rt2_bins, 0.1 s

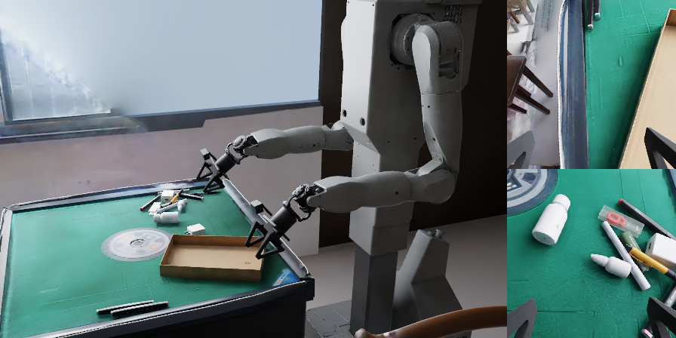R 586 -309 113, 76 -10 -65, 0 -99 15, 89. L 594 267 127, 78 4 -62, -4 -99 -12, 89. Base. Camera 1084 1579 882, -33 -88 -34, -94 35 0

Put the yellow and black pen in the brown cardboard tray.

0 128 128 128 128 128 128 2 128 128 128 128 128 128 4 131 130 128
